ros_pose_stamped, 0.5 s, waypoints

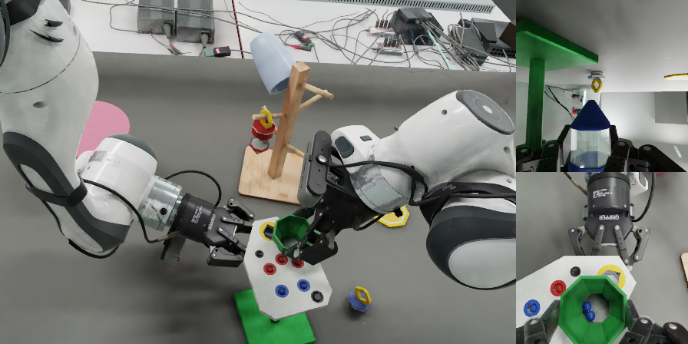R 233 4 203, 13 40 -91, 95 -32 0, 68. L 265 39 114, -32 -92 -24, 95 -33 -3, 40. Camera -116 197 787, 63 -19 -75, -13 -98 14
right_pose: {position: {x: 0.2332, y: 0.0040, z: 0.2026}, orientation: {x: -0.795, y: -0.568, z: -0.173, w: 0.127}}
right_gripper: {position: 0.0679}
left_pose: {position: {x: 0.2655, y: 0.0391, z: 0.1144}, orientation: {x: 0.636, y: 0.465, z: -0.508, w: 0.348}}
left_gripper: {position: 0.0404}

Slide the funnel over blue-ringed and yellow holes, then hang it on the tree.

right_pose: {position: {x: 0.2407, y: 0.0192, z: 0.2028}, orientation: {x: -0.796, y: -0.565, z: -0.176, w: 0.128}}
right_gripper: {position: 0.0280}
left_pose: {position: {x: 0.2656, y: 0.0389, z: 0.1141}, orientation: {x: 0.636, y: 0.465, z: -0.508, w: 0.348}}
left_gripper: {position: 0.0008}
